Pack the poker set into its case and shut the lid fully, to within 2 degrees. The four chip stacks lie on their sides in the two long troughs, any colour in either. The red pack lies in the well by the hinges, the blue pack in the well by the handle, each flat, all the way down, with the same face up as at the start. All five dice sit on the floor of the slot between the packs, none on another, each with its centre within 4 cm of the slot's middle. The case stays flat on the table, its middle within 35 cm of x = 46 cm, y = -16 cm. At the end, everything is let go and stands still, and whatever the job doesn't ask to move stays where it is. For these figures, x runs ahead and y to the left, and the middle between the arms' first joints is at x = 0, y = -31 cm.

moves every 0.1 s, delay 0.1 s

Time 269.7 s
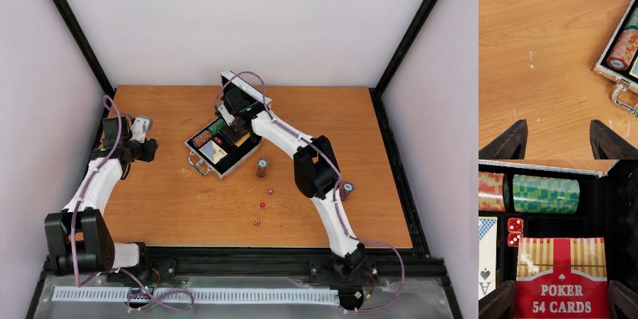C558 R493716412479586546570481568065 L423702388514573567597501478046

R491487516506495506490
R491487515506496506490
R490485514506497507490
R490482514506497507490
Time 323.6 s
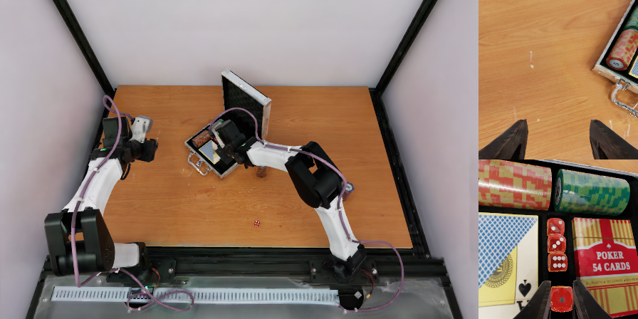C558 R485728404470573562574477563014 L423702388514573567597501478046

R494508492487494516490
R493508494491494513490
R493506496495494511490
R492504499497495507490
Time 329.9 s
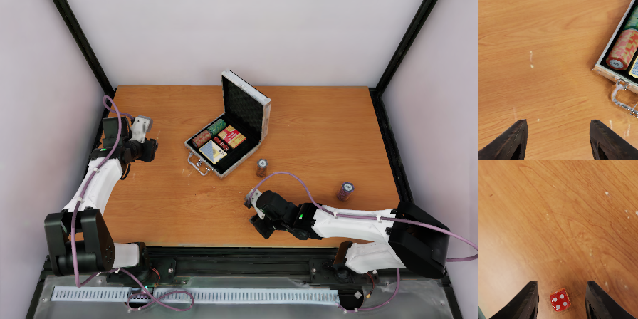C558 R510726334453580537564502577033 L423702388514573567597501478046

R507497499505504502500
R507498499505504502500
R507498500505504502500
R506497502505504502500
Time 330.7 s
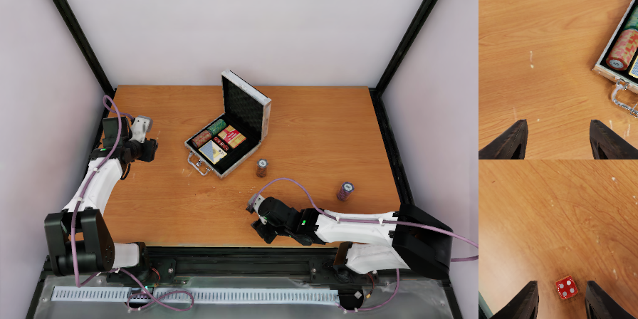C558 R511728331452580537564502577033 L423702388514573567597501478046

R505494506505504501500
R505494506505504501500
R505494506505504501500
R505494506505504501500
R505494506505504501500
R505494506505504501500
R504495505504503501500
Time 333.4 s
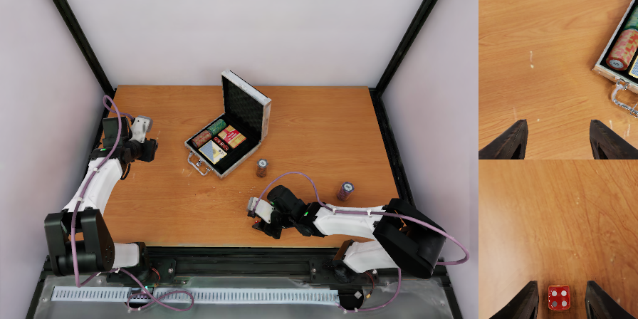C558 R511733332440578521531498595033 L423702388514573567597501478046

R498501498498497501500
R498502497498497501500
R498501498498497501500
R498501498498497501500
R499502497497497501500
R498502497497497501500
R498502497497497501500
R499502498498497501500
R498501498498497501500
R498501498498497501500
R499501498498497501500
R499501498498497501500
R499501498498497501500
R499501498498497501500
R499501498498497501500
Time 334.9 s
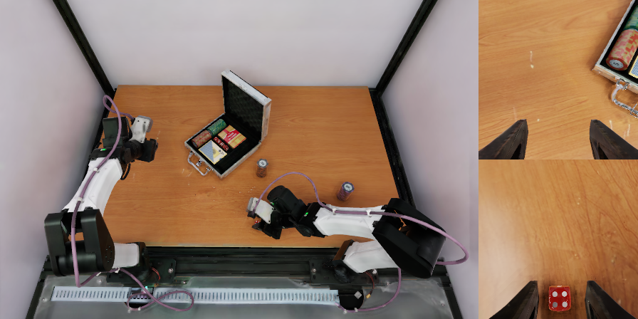C558 R511733332440577521530498595033 L423702388514573567597501478046

R499501498498497501500
R498501498
R498500499
hold
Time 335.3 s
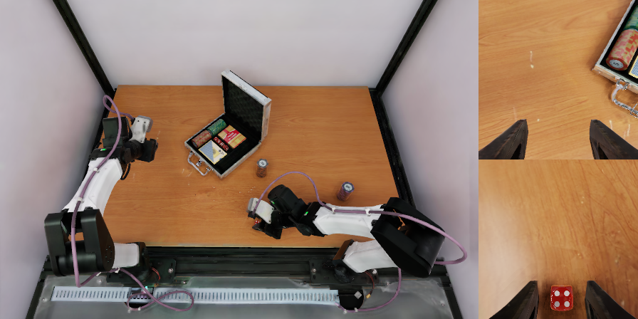C558 R511733332439577518528499596033 L423702388514573567597501478046

hold
hold
hold
R499499501500500500473
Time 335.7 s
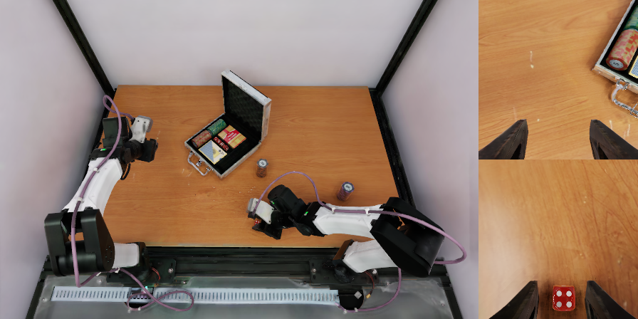C558 R511733332439577517527500596033 L423702388514573567597501478046

R499499501500500500473
R499498501500501500484
R499498501500501500493
R499498501500501500493
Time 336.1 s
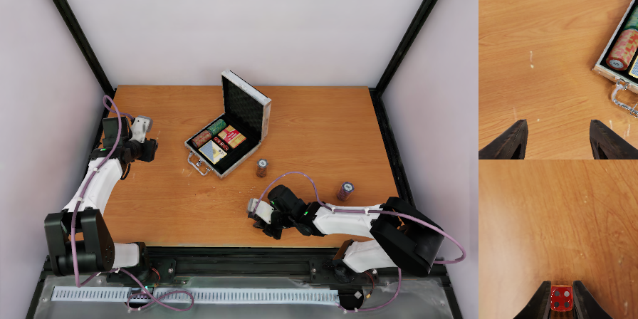C558 R511734332439577517527500596014 L423702388514573567597501478046

R499498501500500500493
R498485506501501500490
R496471511501502500490
R492466524502505499490
R489466535504508498490
R491477538504509496490
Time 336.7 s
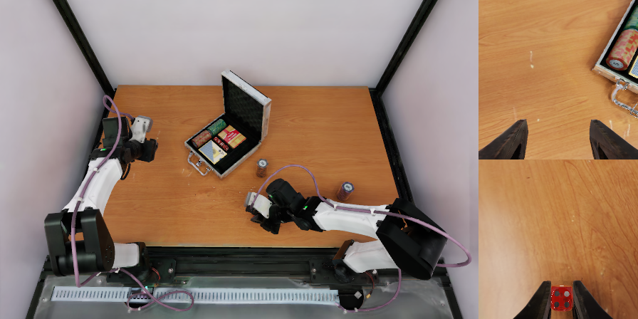C558 R508726336438576520529499596014 L423702388514573567597501478046

R495490539503510493490
R496496541503511492490
R495495543504512493490
R493494546505512494490
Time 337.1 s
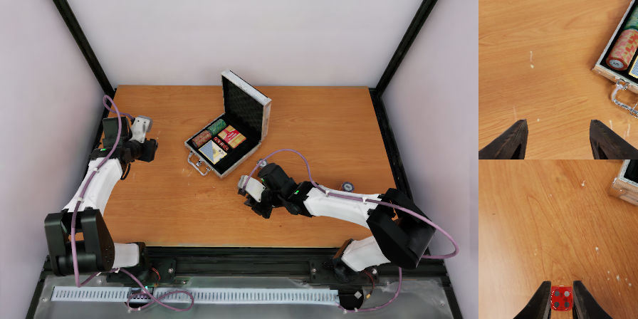C558 R504722347441576527536495593014 L423702388514573567597501478046

R492493547505512495490
R493494547505512495490
R492494547505513495490
R492494547505513495490
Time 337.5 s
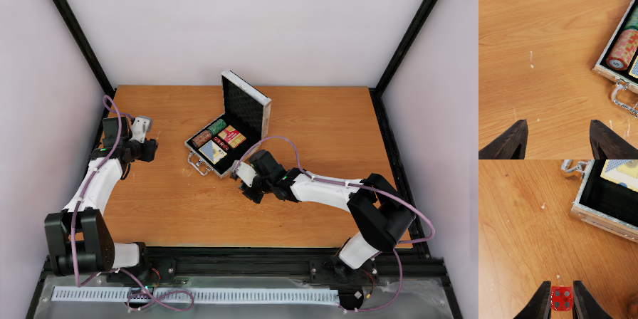C558 R499721361447577535543489589014 L423702388514573567597501478046

R493495547505513495490
R494495548504514495490
R495496548504514495490
R494496547504514495490
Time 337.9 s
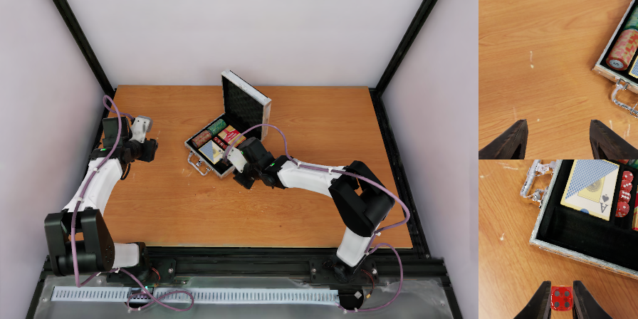C558 R494720374452576544551483585014 L423702388514573567597501478046

R495497547505514495490
R496499544504513495490
R498499540504513495490
R500498533503511495490
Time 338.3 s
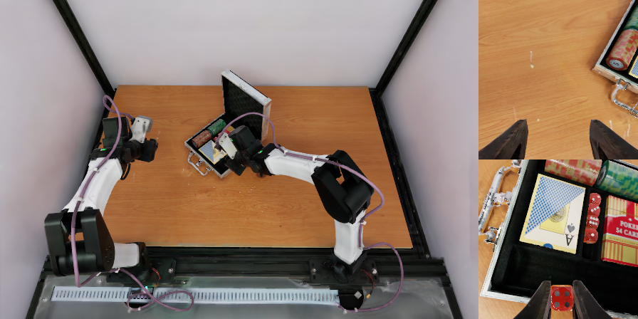C558 R489719388458575551558478579014 L423702388514573567597501478046

R502500526503510495490
R503501521502509496490
R504503519502509496490
R504503517502509497490
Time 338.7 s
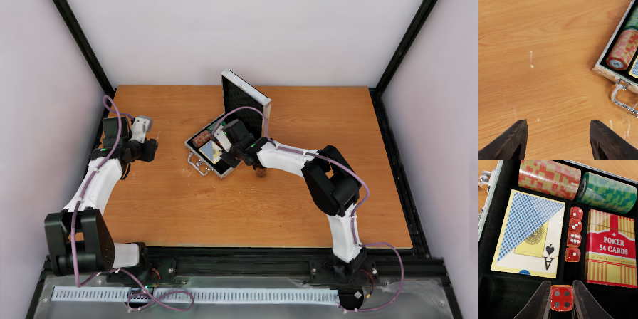C558 R487720395463575555561475575014 L423702388514573567597501478046

R505502516502508497490
R504500514502508498490
R504499514502507498490
R503498515502507498490
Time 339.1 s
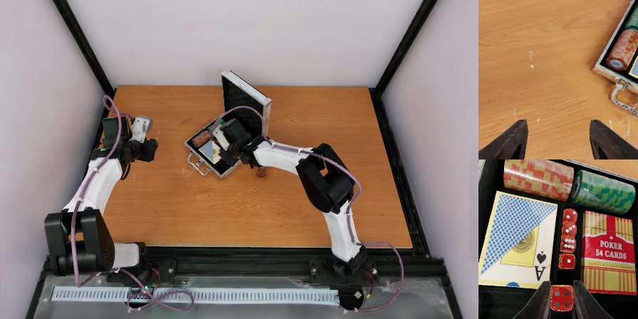C558 R486722398466575557563473573014 L423702388514573567597501478046

R504498513502507498490
R505498510502506498490
R506498507501505498490
R506497506501505498490
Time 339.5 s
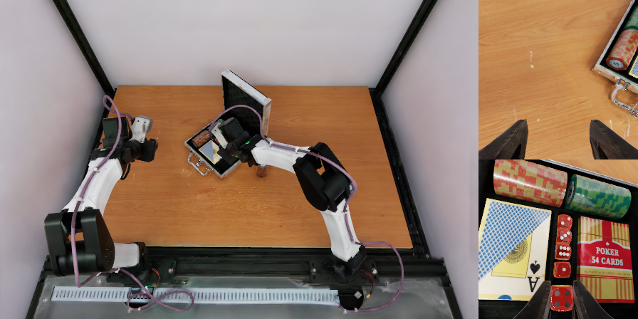C558 R485723400467574558565472571014 L423702388514573567597501478046

R506497506501505498490
R506497506501505498490
R506497505501505498490
R506497505501505498490
R506497505501505499490
R505497505501504499490
R505497505501504499490
R505497505501504499490
R505497505501504499490
R505497505501504499490
R505497504501504499490
R504498503500503499490
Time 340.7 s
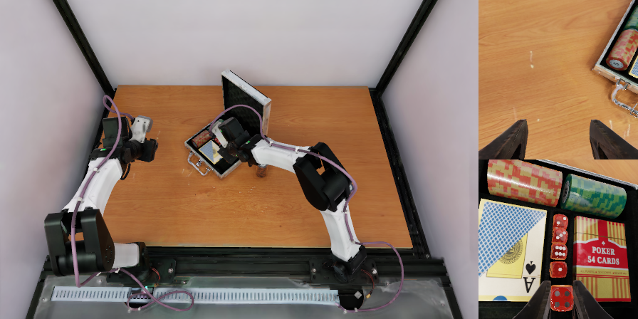C558 R486722401468574560566472570015 L423702388514573567597501478046

R503499502
hold
hold
hold
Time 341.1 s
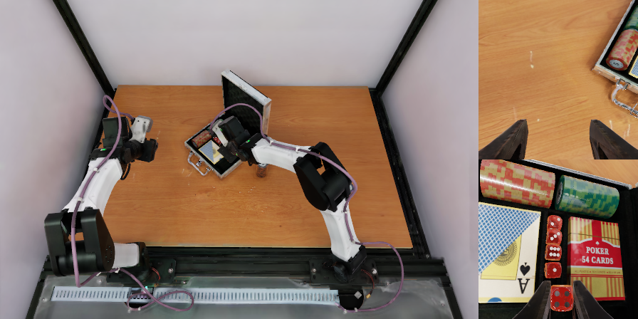C558 R487722402470574560567471569015 L423702388514573567597501478046

hold
R501504500500502499490
R501507501500504499490
R501506501500503499490
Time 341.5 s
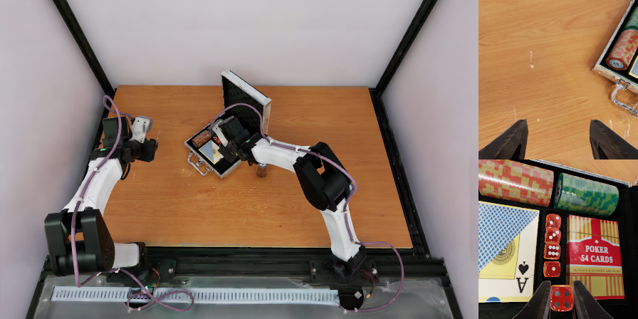C558 R487722402471574560567471568015 L423702388514573567597501478046

R499507500
R498506499500501500490
R498506499
R497507499
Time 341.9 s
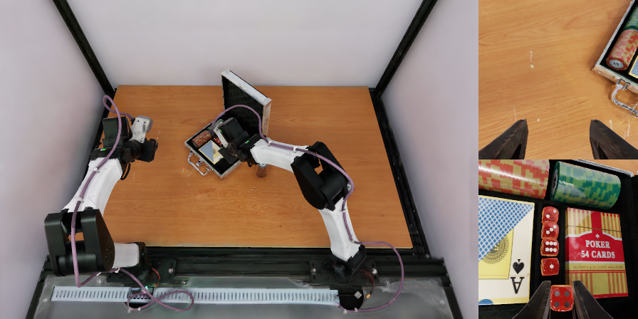C558 R488725402473575561569471566015 L423702388514573567597501478046

R497508499
R497505499
R496503499
R496501500
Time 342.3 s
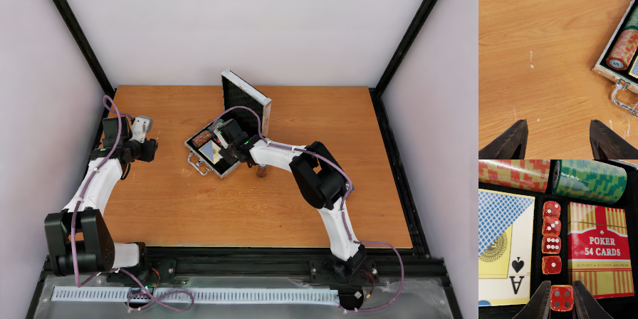C558 R488727402474576560569471566015 L423702388514573567597501478046

R496501500
R496501499
R496501499
R496500500
R496500500
R496500499
R496500499
R496500499
R496500499
R496500499
R497501499
R499502499
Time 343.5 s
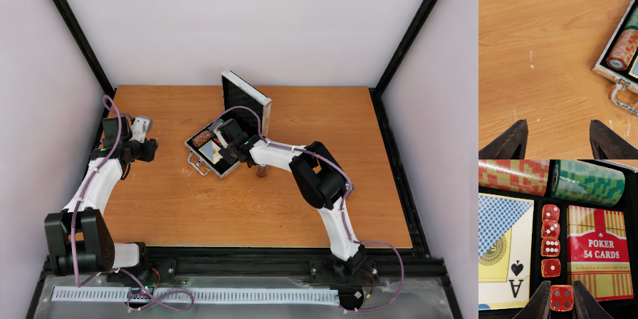C558 R488726403474575561569471566015 L423702388514573567597501478046

R501504498
R501505497
R501505496
R502505496
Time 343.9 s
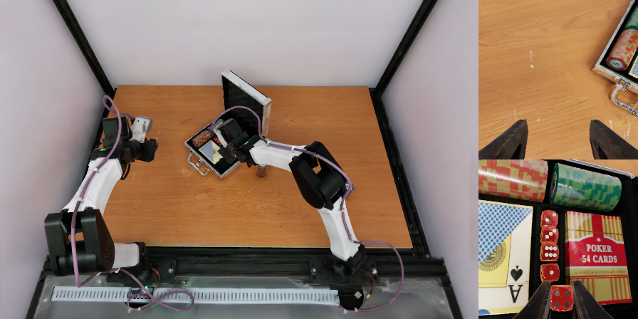C558 R487726403473574562570471566015 L423702388514573567597501478046

R502505496
R502505496
R502505496
R502505496
R502504497
R500502499
R500500500
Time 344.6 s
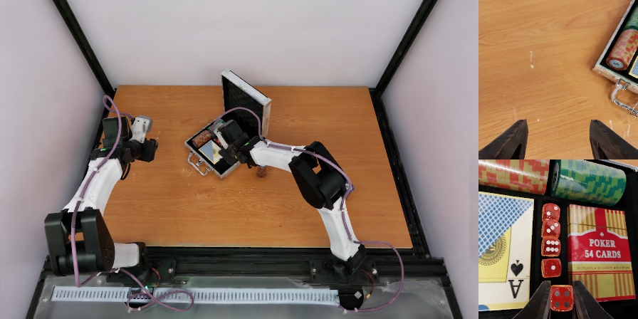C558 R488727403473575561569471566015 L423702388514573567597501478046

hold
R498501500
R495502500501499501490
R492503497500499502490
R489504493500499503490
R487506489498499504490
R485507486498498505490
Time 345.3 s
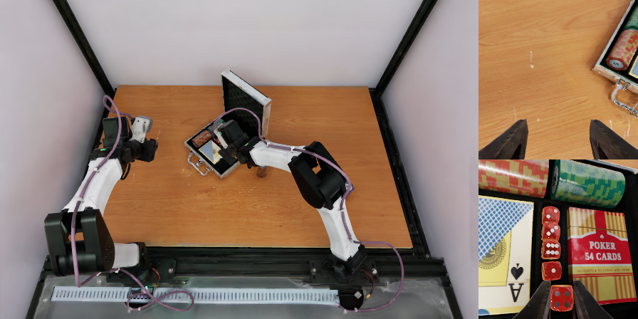C558 R487727403473574562570471565015 L423702388514573567597501478046

R486504489498498504490
R490504493495498506490
R490504493492497508490
R491505494490496511490
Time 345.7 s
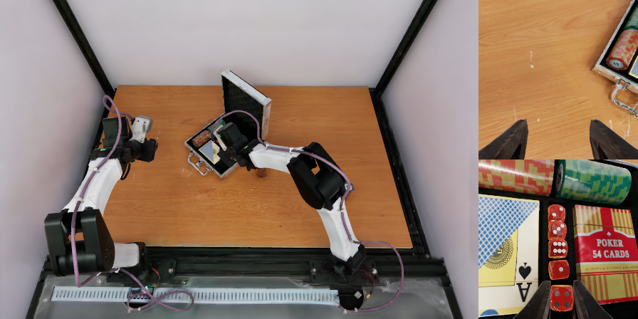C558 R487728402472573562572473564015 L423702388514573567597501478046

R491505494488495513490
R491506493487495514490
R491506492487494515490
R493505494490495511490
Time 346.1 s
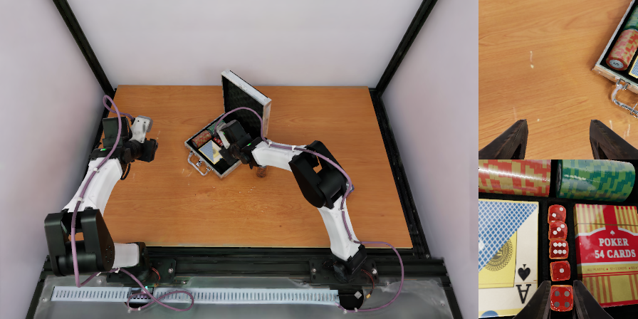C558 R487729402466575557574484565015 L423702388514573567597501478046

R495504496493495508490
R497504497496495504490
R497504497497496503490
R497503497498496503490
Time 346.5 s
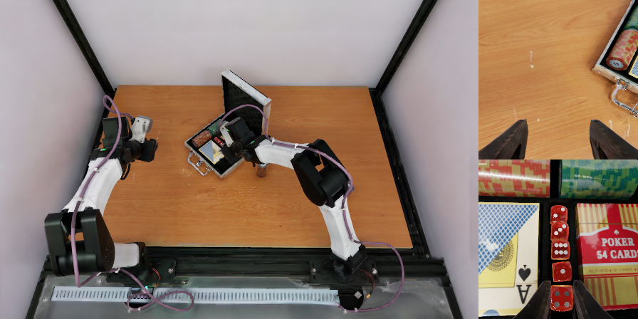C558 R487729403461575553574491567015 L423702388514573567597501478046

R497503497498496502490
R497503497498497502490
R497503496497497501490
R497504496497497501490
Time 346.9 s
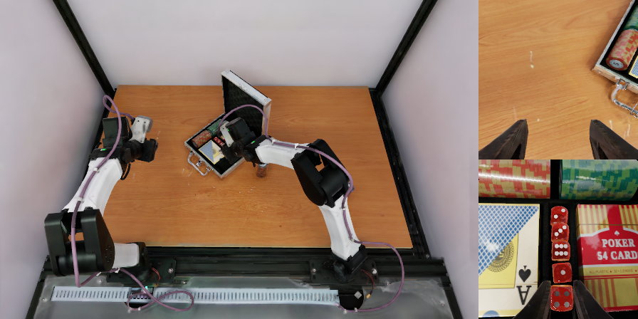C558 R487729403460575553574492567015 L423702388514573567597501478046

R497503497498497501490
R497503496497497501490
R497503497498497501490
R497503496498497501490
R497503496497497501490
R497503497497497501490
R497503497498497501490
R497503497498497501490
R497503496497497501490
R497503496497497501490
R497503496497497501490
R497503496498497501490
R497503497498497501490
R498503497498497501490
R497503497498497501490
R497503497498497501490
R497503496498497501490
R497503496498497501490
R497503497498497501490
R498503497498497501490
R498503496498497501514
R497503497498497501509
R497503497498497501507
R498504497498497501500
R499503497
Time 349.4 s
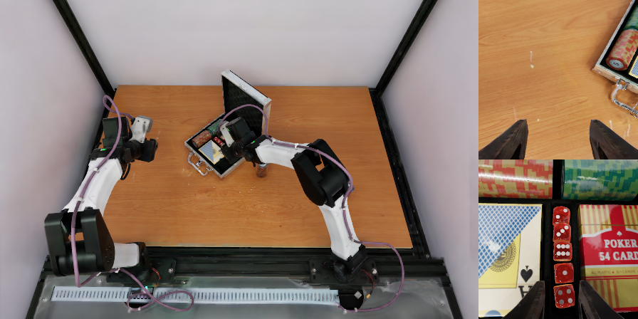C558 R486729402459575552573493568023 L423702388514573567597501478046

R499503497
R499503497
R499488496 L509502496500506506500
R499473495 L518503492500511511500
R499471494 L517504491500511511500
R507461488499499501508 L519505488499513513505
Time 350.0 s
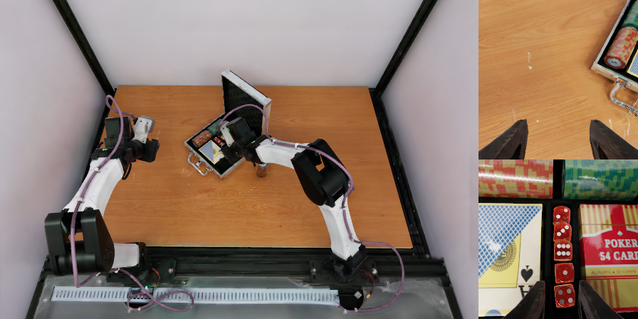C558 R487729402459575551573494568023 L426702388515573567596505473046

R514450482501500502508 L515507486499512514505
R518443479503500503506 L517508485498513515500
R527448475503501504511 L520509484498514516500
R532459474503502504511 L518509485498514516500
